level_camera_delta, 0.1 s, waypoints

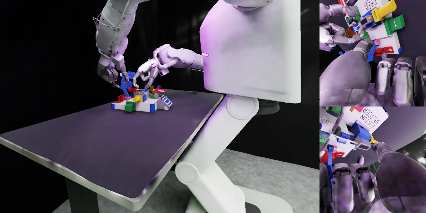R -90 121 831, -15 90 -40, 96 3 -29, 32, tips -40 -74 200, -36 -113 198, -18 -75 99, 1 -78 90, 19 -87 80. L -183 102 794, 48 83 29, -88 47 12, 35, tips -46 74 198, -44 118 199, -17 75 101, 3 76 93, 21 82 84. Camera 243, 0 26 97, 100 0 0

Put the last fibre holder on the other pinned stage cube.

R507487506504494499503t500499500i500501500 L500500500499500500502t500501500i501499500r500500500
